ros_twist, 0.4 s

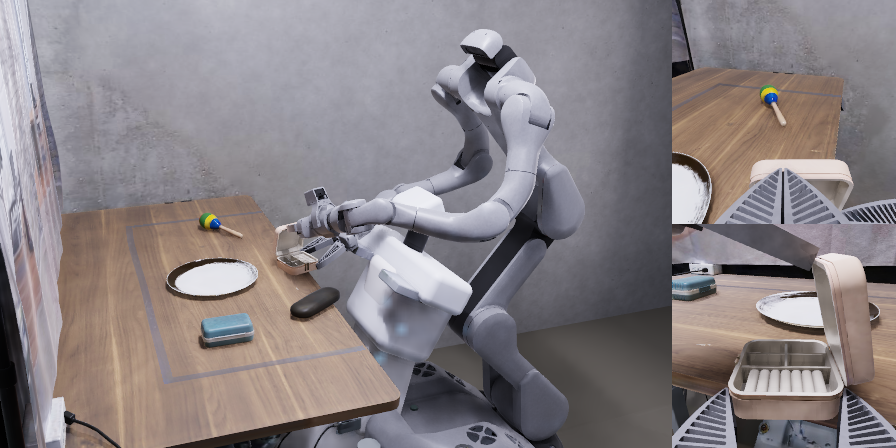R 478 -154 15, 90 28 -34, 30 -95 1, 91. L 541 -146 127, 27 -89 -38, -96 -29 0, 0. Camera 1062 1688 834, -32 -88 -34, -94 34 0

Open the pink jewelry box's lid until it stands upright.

right_twist: {linear: {x: 0.000, y: -0.001, z: -0.002}, angular: {x: 0.00, y: 0.00, z: 0.00}}
right_gripper: {position: 0.081}
left_twist: {linear: {x: 0.017, y: -0.057, z: 0.007}, angular: {x: 0.00, y: 0.00, z: 0.00}}
left_gripper: {position: 0.000}
